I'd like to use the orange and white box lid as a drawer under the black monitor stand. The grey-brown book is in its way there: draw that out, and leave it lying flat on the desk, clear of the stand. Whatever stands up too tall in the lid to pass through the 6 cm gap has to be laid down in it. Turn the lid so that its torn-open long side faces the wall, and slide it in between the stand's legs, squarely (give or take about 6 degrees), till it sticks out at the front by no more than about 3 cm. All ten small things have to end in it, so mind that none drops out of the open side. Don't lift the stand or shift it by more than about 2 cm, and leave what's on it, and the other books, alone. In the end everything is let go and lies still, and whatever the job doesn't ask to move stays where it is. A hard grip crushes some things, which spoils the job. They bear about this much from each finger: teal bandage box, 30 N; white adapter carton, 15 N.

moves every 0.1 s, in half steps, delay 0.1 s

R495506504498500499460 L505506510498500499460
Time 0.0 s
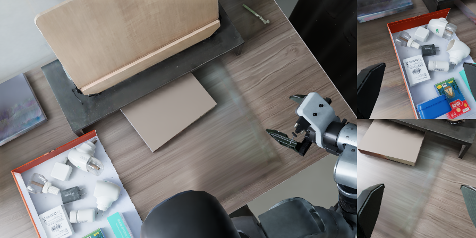C576 R551696302435559548561503579081e584692249 L433698235491557582599497513082e464698183

R491510511498500499460 L510510518498498499460
R487516513498500496460 L514512526497498501460
R489516514499500494460 L515514529497498501460
R489516514499500494462e508488505 L515516529496496500463
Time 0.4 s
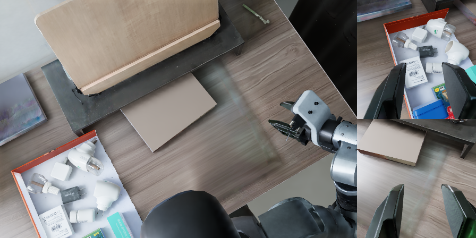C576 R549698304436561547561504579024e584692250 L435700239491558581599496513021e463698184

R489516514498500496476e508486505 L513516527496496500479e489502510
R482514510497498498495 L514516526496496500500e490492501
R481516511 L521514530497500498500
R488510507 L516508520
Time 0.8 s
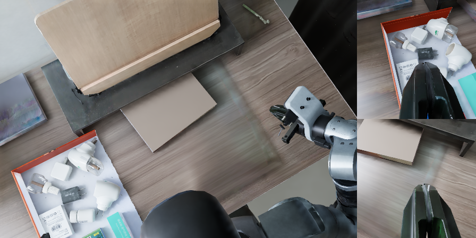C576 R548701306438563547562502578000e584691251 L436703244488560579598497518000e461699186

R488510507497498498500 L516508520
R489512510 L514510523497500501500
R485514512498500496500 L519512529
R485516512 L521514530496500500500e483486501
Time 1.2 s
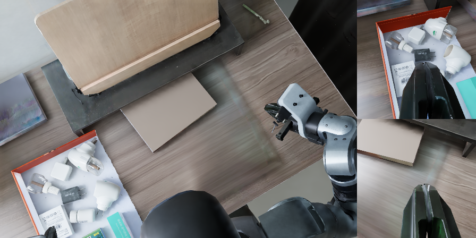C576 R545703308438564545561503579000e584691253 L438705247487561578598498518000e460698186

R487516513498500496500e503492514 L521514530495500497500e479486503
R488516516499500494500e503490514 L526510533
R482514513 L524512532498500496500
R482514513497498498500 L521514530e485488502
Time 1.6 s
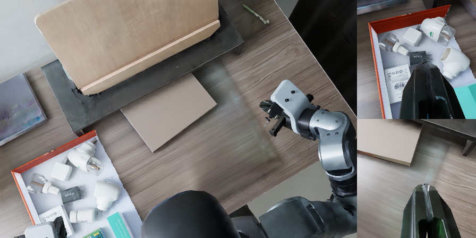C576 R543706310441567545562502578000e583691255 L441707252485563576598499520000e458697187

R488508507 L519512519496502495500e491478485
R490510508 L515508521
R489512510499500497500 L515504529501500498500
R484512514 L516510531499498497500e481480500
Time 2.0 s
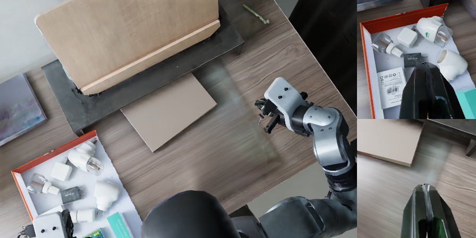C576 R542708312441568544562503579000e583691258 L443710255485565574598499520000e455695187

R484512514499500497500 L520510532e478474500
R488514516498500496500 L517512532499498497500
R488516516 L519510533
R488514516499500494500 L518512531499498497500
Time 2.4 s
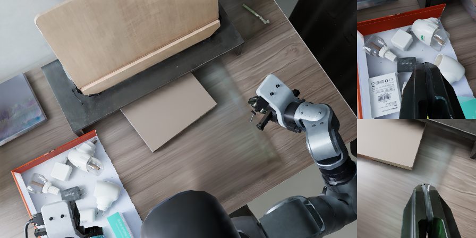C576 R539711314442569542561504579000e581692261 L446712260485566573598499521000e452693188

R488514516e499492516 L519514529498498496500
R492508512e502490511 L513508520
R487506509498498499500 L511508519498498499500
R485508509 L512508522498498499500
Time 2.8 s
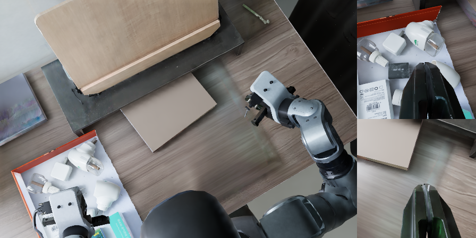C576 R538714316444571542562502578000e581691263 L448714264485568572597498523000e450693192

R484510514499500497500 L515510529498498499500e481496526
R484512514 L518514528e482496529
R483512515499500497500 L518514528497498498500
R486514515 L517512530
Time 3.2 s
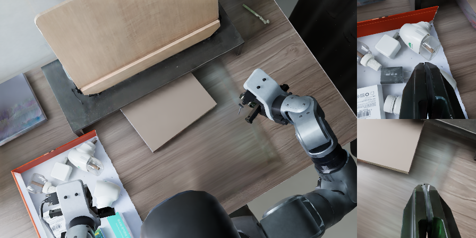C576 R534716318444572541562503579000e579692265 L451717269484569571597498523000e448693197

R488512516500500496500 L515512529497496498500
R489512517500500496500 L518514528
R491504513 L511508519
R491504513 L511510519498498499500
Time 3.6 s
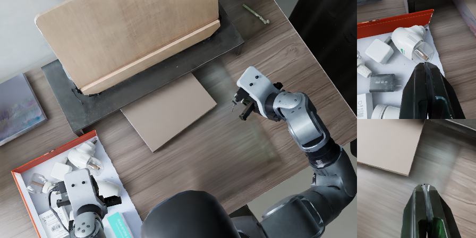C576 R533719319446575539562504579000e577692268 L453719273484571569597497525000e447696203

R488504516502500497500 L509508523
R485508519 L514508530499498502500
R485510519500500496500 L511510531
R486512517e493492519 L511510531497496501500
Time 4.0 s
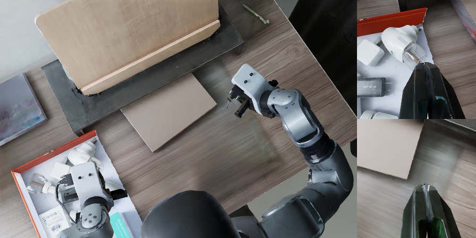C576 R531722321447576538562503578000e575692270 L456721277484572568597497526000e448698208

R485508519502500497500e493492519 L509510530
R483508515499498497500 L511508531499496502500
R479506515 L511508531498498503500
R485504512 L507502523
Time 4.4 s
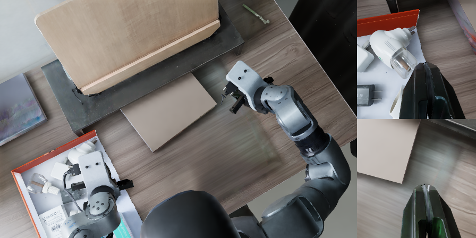C576 R529724324450578538562502578000e574692273 L458724282483574565596498528000e449701214

R487504513 L505502522
R485502516503500499500 L507502526502498501500
R483504520501500498500 L511504535502496501500
R484506521 L511504535
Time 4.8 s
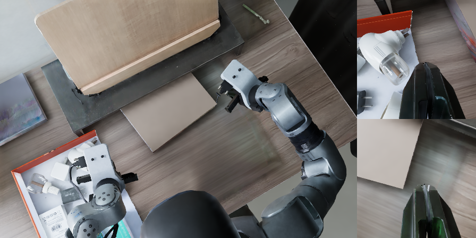C576 R527726325450579537562502578000e572692275 L460726285483575564596498528000e451702218

R485508519501500498500 L509506534501496503500
R483508520502500497500 L510504533501496503500
R482506521 L511504535499496502500
R483506520502498497500 L509502534
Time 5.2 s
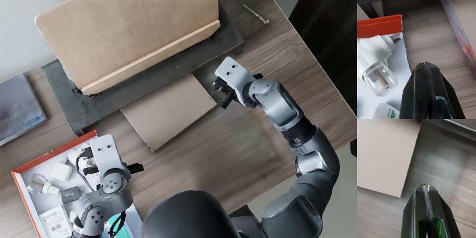C576 R524730328452580536562503578000e569692277 L463729290482576562595498531000e453704223

R488500516 L505498525
R489498514 L505498525
R486498515503500499500 L509496527503500502500
R484498518 L509496530503498502500
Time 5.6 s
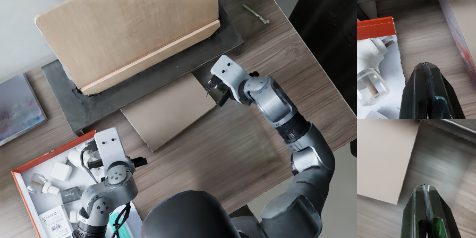C576 R523732329454582535562502578000e567692279 L464731293480578560595499532000e455704227

R485498516 L508496529
R488498516 L506494528503498502500
R488496516503498499500 L505492525
R488494516 L507492523
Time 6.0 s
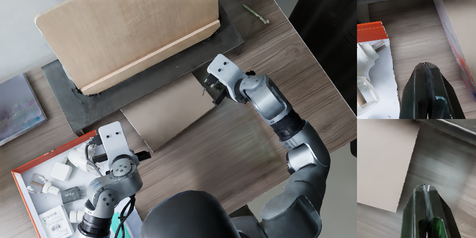C576 R522734330454582534563502578000e565692280 L465733295479578559594500533000e457704230

R489494514 L507492523503500502500
R489492514 L507490523
R487492513 L505490522
R487490513 L504488519
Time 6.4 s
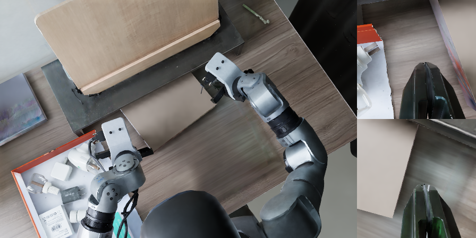C576 R522735331455583534563502578000e563692281 L466734297479579557594501534000e458704232

R487490513504498500500 L506486520
R487488513 L506486520504500500500
R485490512 L503486521
R488490511 L504486519
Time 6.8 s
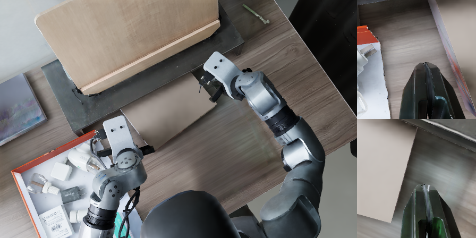C576 R521736332456583533562502578000e562692281 L467735298479580557594500534000e459704233

R487490513 L504488519e511500512
R487488513 L506486520506500502500
R485488512504498500500 L502486520
R488488511 L503488518
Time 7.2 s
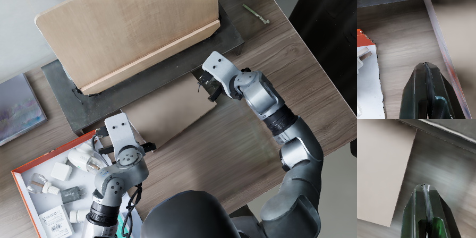C576 R520736333456583533562502578000e562692282 L468735300479580557594500535000e460705234

R488490511 L503488518
R488490511 L505486522
R487488513 L504484519
R488486511 L504482517
